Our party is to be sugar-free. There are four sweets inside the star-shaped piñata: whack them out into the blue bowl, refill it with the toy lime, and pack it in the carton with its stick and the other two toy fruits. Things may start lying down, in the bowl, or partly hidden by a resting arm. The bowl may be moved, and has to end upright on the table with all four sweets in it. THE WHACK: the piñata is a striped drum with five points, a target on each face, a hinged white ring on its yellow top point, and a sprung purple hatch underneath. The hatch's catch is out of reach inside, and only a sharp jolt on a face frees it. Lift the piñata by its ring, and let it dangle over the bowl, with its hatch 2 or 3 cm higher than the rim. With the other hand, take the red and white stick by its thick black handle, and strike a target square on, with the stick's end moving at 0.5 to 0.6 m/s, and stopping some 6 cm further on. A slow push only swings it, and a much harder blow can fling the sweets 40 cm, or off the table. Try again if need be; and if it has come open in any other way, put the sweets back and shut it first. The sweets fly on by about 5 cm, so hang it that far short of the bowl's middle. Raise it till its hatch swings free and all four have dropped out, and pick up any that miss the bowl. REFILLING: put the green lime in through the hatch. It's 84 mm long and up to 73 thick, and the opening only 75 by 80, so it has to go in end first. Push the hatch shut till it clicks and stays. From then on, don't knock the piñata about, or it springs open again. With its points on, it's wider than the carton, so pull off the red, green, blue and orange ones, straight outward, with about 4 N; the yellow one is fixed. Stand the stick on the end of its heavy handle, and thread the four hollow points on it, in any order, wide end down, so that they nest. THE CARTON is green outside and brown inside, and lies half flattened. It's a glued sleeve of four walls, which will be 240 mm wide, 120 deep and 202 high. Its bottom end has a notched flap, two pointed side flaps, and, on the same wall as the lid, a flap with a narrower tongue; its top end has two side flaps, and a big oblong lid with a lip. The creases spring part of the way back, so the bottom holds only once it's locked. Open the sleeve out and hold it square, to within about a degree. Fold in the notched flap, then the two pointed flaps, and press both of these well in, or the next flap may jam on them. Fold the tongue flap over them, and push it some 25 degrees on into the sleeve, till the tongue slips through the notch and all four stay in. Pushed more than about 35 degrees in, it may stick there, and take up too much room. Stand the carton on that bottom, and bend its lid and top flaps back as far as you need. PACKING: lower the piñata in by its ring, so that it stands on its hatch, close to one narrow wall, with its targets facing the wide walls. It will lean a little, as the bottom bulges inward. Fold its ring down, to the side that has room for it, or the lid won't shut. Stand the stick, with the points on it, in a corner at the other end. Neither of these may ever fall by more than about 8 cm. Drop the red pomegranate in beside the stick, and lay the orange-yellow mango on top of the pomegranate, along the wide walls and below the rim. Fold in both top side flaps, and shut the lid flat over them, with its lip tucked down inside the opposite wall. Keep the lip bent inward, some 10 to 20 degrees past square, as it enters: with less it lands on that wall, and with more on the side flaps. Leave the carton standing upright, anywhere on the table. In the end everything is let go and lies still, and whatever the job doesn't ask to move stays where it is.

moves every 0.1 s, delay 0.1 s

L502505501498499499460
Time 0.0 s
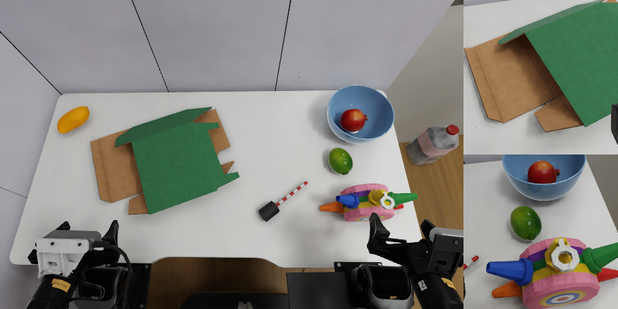C566 R579650277510553584599507485101 L417652276498555584600502501100

L504509502495498498460
L510521505489497494460
L515531508485496491473
L519538510483496487486
L520538511483496484500
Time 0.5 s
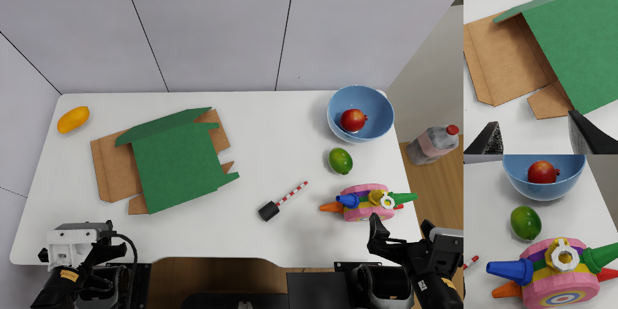C566 R579650277510553584599507485101 L419659277497564576600497506043

L520535512485496482500
L518533512486495481500
L515529511487494481500
L512526510488493481500
L509523509488491481500
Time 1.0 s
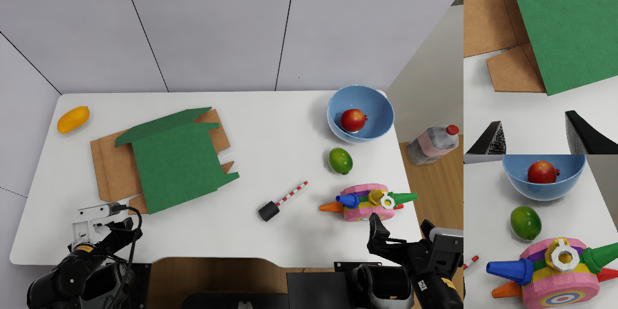C566 R579650277510553584599507485101 L426673281509580560596476517041

L507521509488490481500
L504519508488488481500
L503518507489488481500
L502516507490489481500
L501515506490488481500
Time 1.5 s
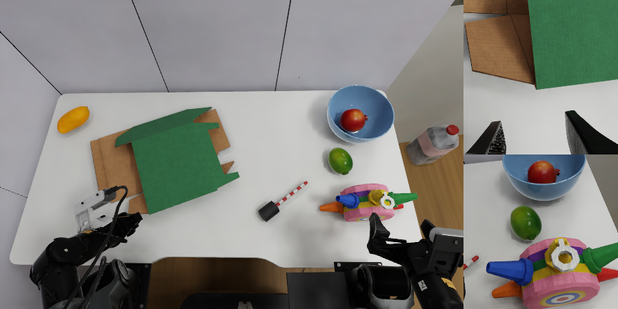C566 R579650277510553584599507485101 L428682283522585547583458536041

L500514506491487481500
L500513505491487481500
L499513505493486482500
L497512505493485482500
L496511505494483482500
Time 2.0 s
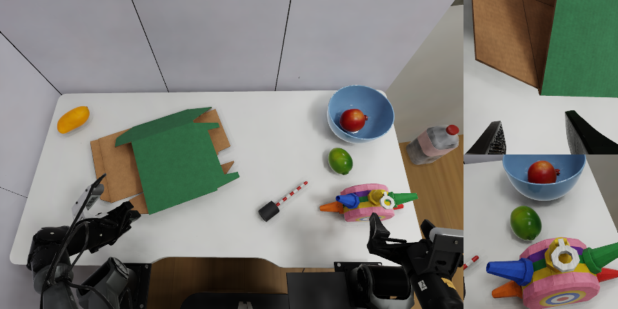C566 R579650277510553584599507485101 L427687285535584541563446557041

L495510506495482482500
L496509505496482483500
L495509505497482483500
L495509505497483483500
L495508506497483482500
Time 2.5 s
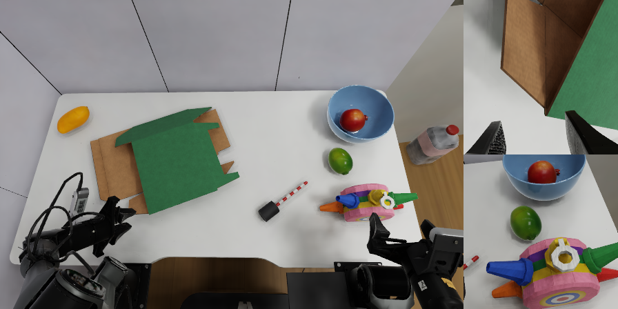C566 R579650277510553584599507485101 L424691287543579545533440573041

L495508506498483482500
L495508505498482482500
L495508505498482482500
L495507505499484483500
L497504504499488487500
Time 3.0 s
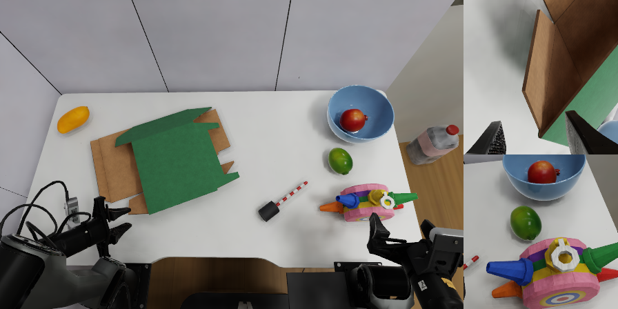C566 R579650277510553584599507485101 L421695289549569552500440580041

L498504504500490489500
L498504504500490489500
L497504504500489489500
L498503504500490490500
L498503504500492491500
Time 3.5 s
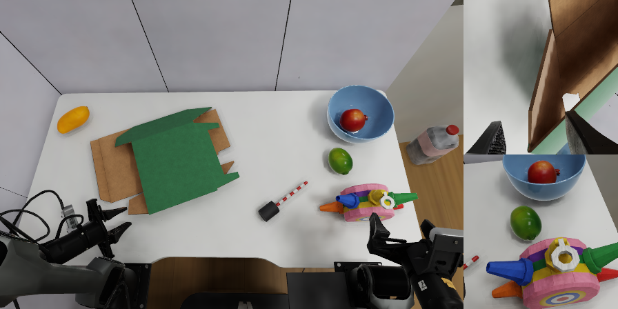C566 R579650277510553584599507485101 L418697290551563559479443579041

L500501503501495493500
L501500502501497496500
L501499502
L502499502
L502499502
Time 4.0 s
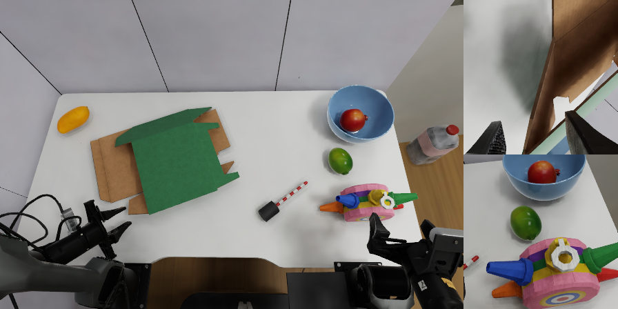C566 R579650277510553584599507485101 L418697291551561561473444578041

L502499501
L502498501
L502498501
L503499501
L503499501
L503498501
L503498501
L503498501
L505501503
L507503504501498497500
L510509508501498498500
L515513511
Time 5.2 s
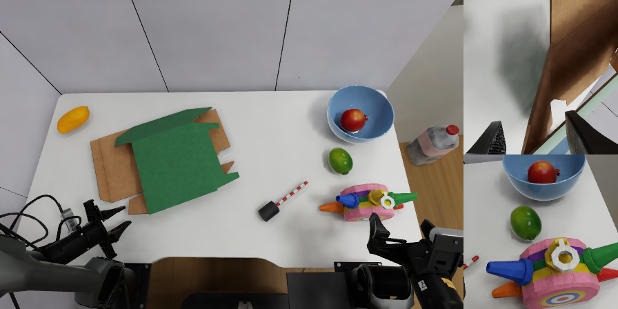C566 R579650277510553584599507485101 L417698292550560562471444578041

L517514514
L515513514500501500500
L512510512
L510507511
L509505509
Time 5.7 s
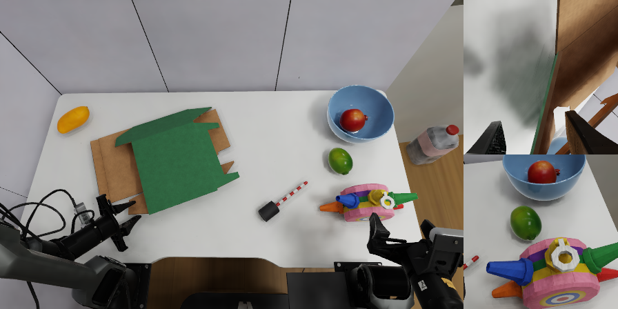C566 R579650277510553584599507485101 L422703297550560562472444578041

L509504508
L509503507
L508502505
L508502505
L508502506
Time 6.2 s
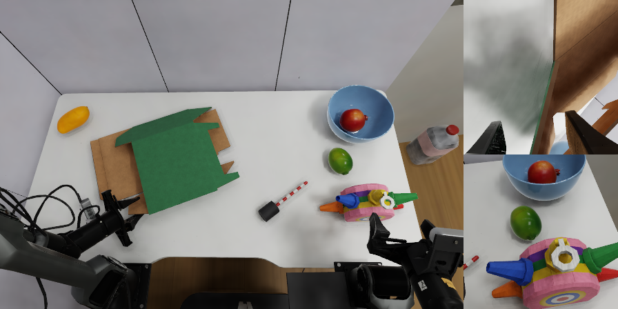C566 R579650277510553584599507485101 L424705300550561562472444578041

L508501504
L506500502
L505498501
L505498500
L505498500
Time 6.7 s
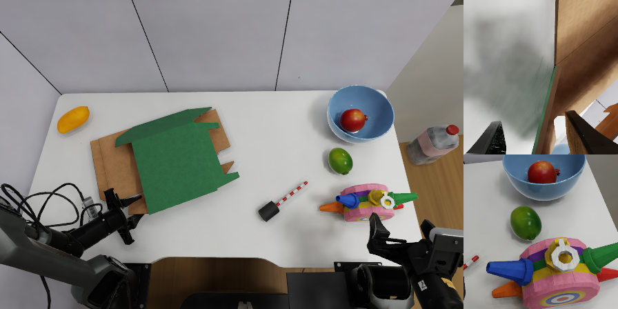C566 R579650277510553584599507485101 L425706301550561561472444578041

L505498500
L505498500
L505498500
L505498500
L504497500
L504497501
L504498501
L504498501
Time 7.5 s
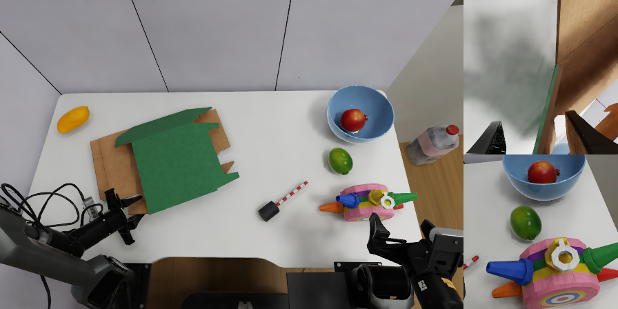C566 R579650277510553584599507485101 L425707301550561561472444578041

L503497501
L503497500
L503498500
L503498500
L503498500
L503498500
R496501503497496500460 L502494503501500499460
R492502506495493499460 L502491505501500499460
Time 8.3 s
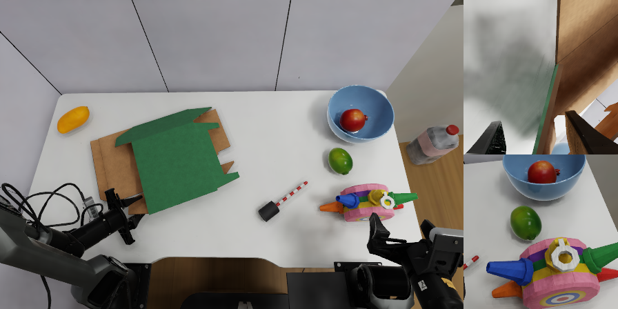C566 R579650277509553584599507485093 L425706301550561561472444578033

R486504511490487498460 L500487510501500498475
R482505514487483497460 L498490510497500498492
R478504517486480497460 L498494508488500496500
R477504518485480496463 L498493510484500494500
R476503520485481496479 L497494510479500492500
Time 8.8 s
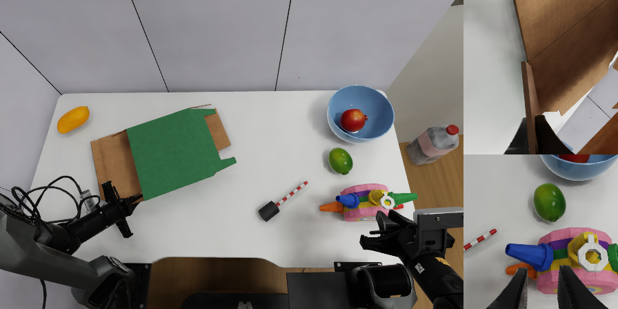C566 R573654281495567574600503504012 L425701306551561561471446579002

R476503521486481496500 L496495510476499491499
R474503523487481496500 L496495509475499491499
R472504524487480496500 L497495509475499492499
R470505526487479496500 L497496509475499492499
R468506527487479496500 L497497510475499491499
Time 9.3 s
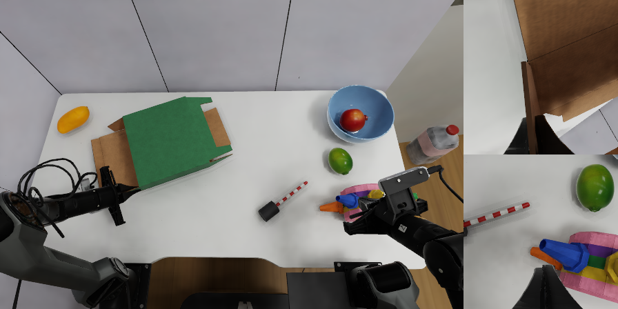C566 R563657289482582554595502530000 L423699310559570541467475591002

R466506529489480497500 L497499508478499492499
R465506530490481497500 L498500506481499494499
R472504524494485498500 L499500504486498496499
R472505524495486499500 L500500501491498497499
R469506526496485500500 L500501500495499499499
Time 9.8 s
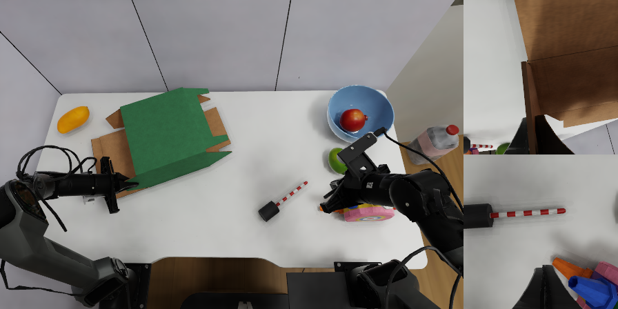C566 R550660299475591533585505553000 L422698314565572524466499594002

R467506527496484500500 L500502499497499499499
R466507528497484501500 L500502499497499499499
R466507529498485501500 L500501499497500500499
R464506530499485502500
R473504523500489502500
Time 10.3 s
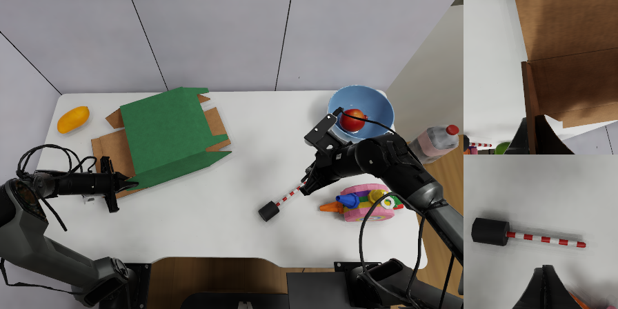C566 R538664309469593520572509569000 L422698314565572524466500594002

R473505522501489502500
R471506525501488502500
R466507529502486503500
R473505522502490503500
R473505522503490503500
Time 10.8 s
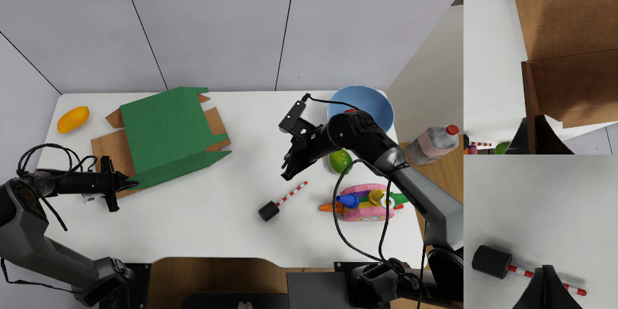C566 R526667318464593513560511579000 L422698314565572523465502594002

R470505525503490504500
R465506529504488504500
R473505522503491503500
R473505522504491504500
R471505525505490504500
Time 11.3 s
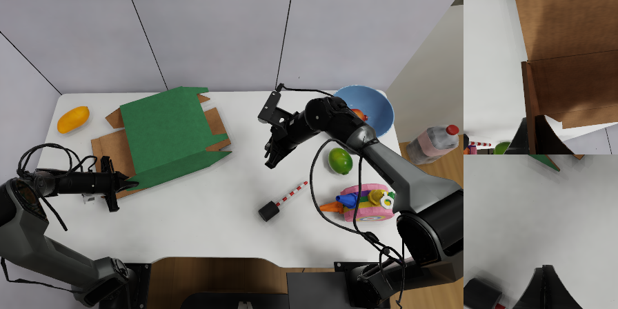C566 R515670327459591511548511587000 L422698314565572522465503594002

R466506529506488505500
R473504522505491504500
R473504521506492505500
R473504522506492505500
R472504523507492505500
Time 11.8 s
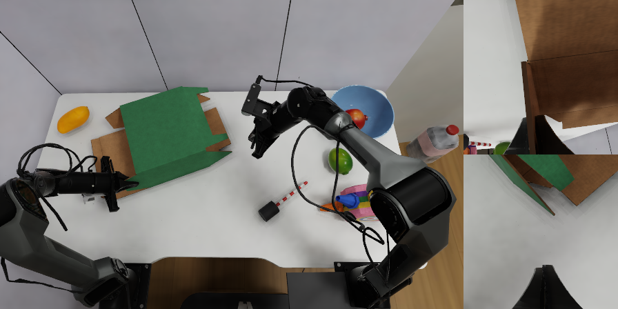C566 R504673336453588510536509593000 L422698314565573522465503594002

R475504520506493504500
R481503515505494503500
R484501513504495503500
R487501512504496503500
R488500511503497503500
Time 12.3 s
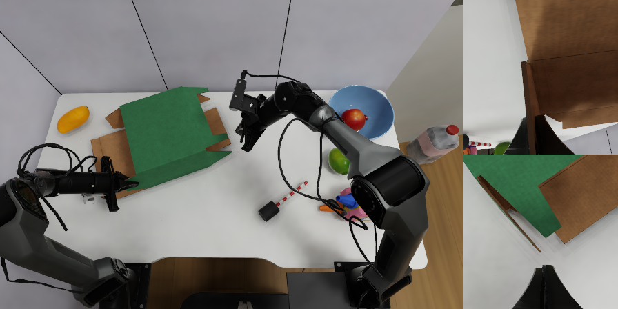C566 R496675343448585511528504596000 L422698314565573522465503594002

R489500509503497502500
R490500508503497502500
R490500507503497502500
R490500507503497502500
R491500507503498502500
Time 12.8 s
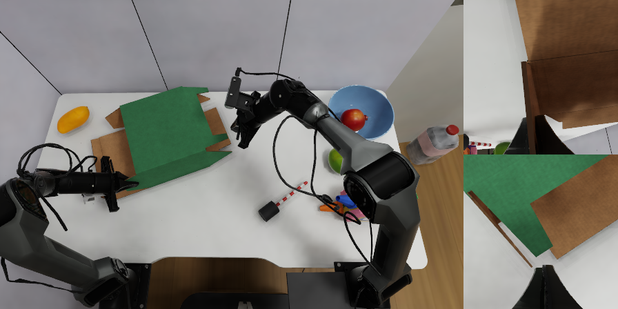C566 R493676346446584511524502597000 L422698314565573522465503594002

R494500505
R496499504
R497498503
R497499503
R497499503
R497499503
R497498502
R497499502
R497499502
R497498502
R498499502
R498499502
R498499502
R495500503501498503500
R492502503501496504500
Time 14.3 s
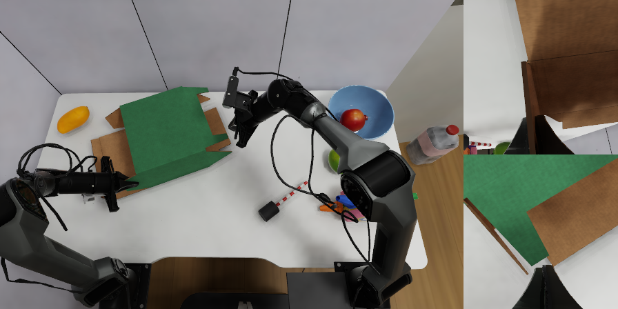C566 R491676347445583512523501597000 L422698314565573522465503594002

R487507503502491508500
R484512504502488511500
R484519504503489512500
R486524504503492511500
R487529501502496508500
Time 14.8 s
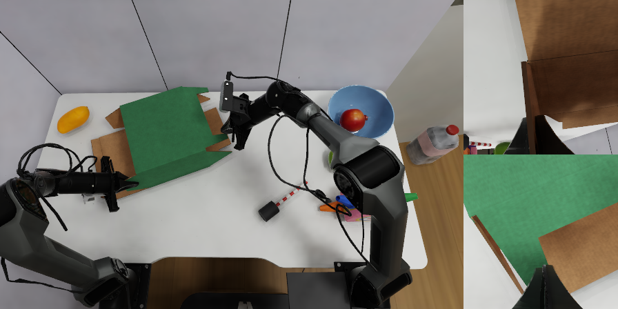C566 R485681346434575505509501600000 L422698314565573522465503594002

R488534497501499506500
R486534494500500505500
R482532492500500505500
R476529488500500504500 L502499500
R472528485499499504500 L502499500
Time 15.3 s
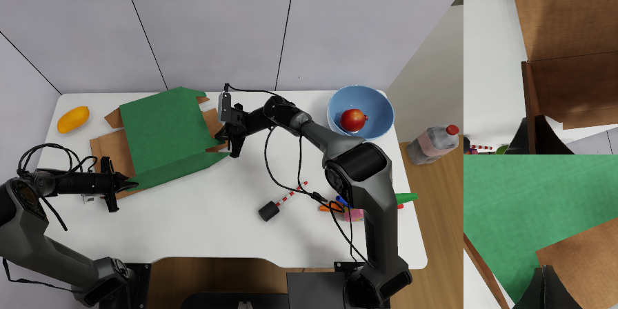C566 R479691346427568507509500600000 L421699314564573522465502594002

R468521483499499503500 L502499500
R467515482499499502500 L502498500
R475511484 L502498500
R477508485498498501500 L502498500
R477505484497497501500 L502498500
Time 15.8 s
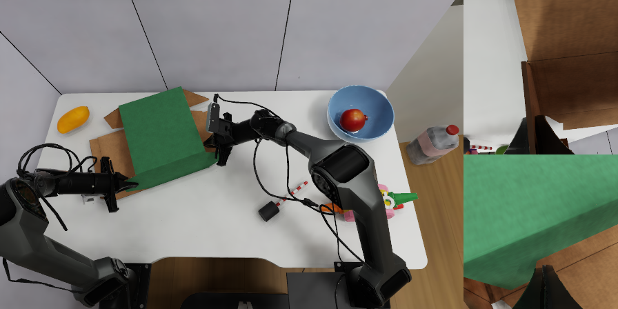C566 R470697344426566510511498599000 L421699314564573522465503594002

R486502486497496501500 L502498500
R495500487497496501500 L502498501
R500499488498495500500 L503498501
R502499489498495500500 L502498501
R504498490497496501500 L502498501
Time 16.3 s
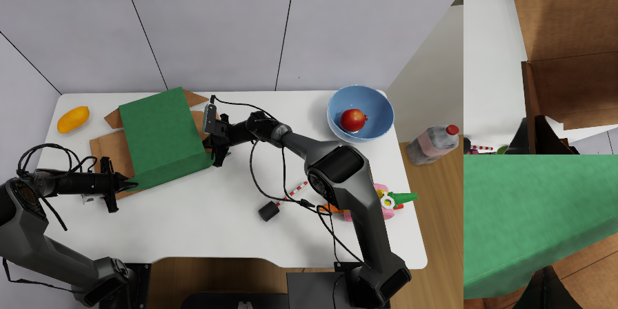C566 R468698344426566510512498599000 L421699314564573522466502594002

R506498491498496500500 L502498501
R508497492498496500500 L502499501
R509496494498496501500 L502499501
R507496494499497501500 L502499501
R504497494499497500500
